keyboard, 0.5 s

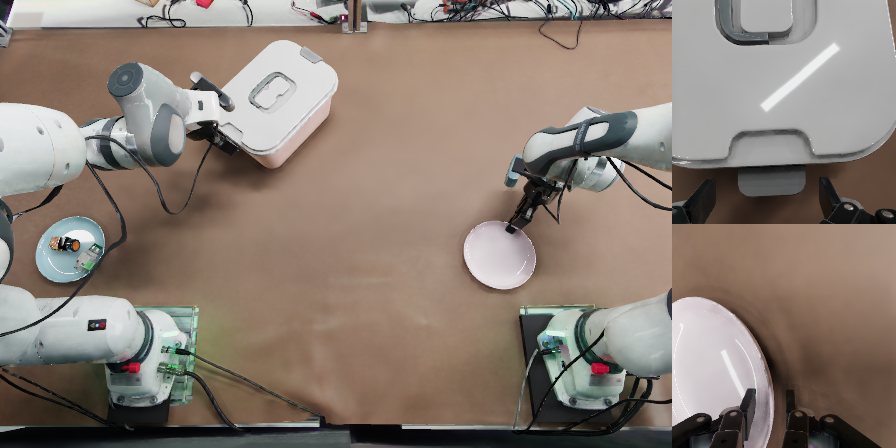R 450 1029 336, -23 88 -41, 45 47 76, 26. L -307 900 525, 19 96 22, 75 0 -66, 81. Camera 1051, -2 95 32, 100 2 0

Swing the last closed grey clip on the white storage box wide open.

L> r2
